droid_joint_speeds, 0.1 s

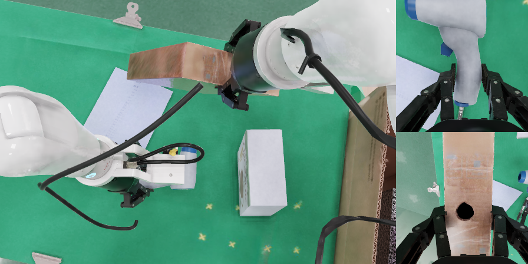R joints 122 -75 -86 54 -88 -75 -147, 573 -48 305, 30 28 -91, -94 -5 -33, 48. L joints -91 71 79 -78 112 75 -68, 413 63 95, 11 -18 -98, -98 -18 -7, 36. Camera 283 -66 895, 29 6 -95, 21 -98 0

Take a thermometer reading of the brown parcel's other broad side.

[0.01, 0.07, -0.01, 0.17, -0.06, 0.07, 0.22, 0.99, 0.14, 0.02, 0.12, 0.80, -0.46, -0.01, 1.62, 1.00]
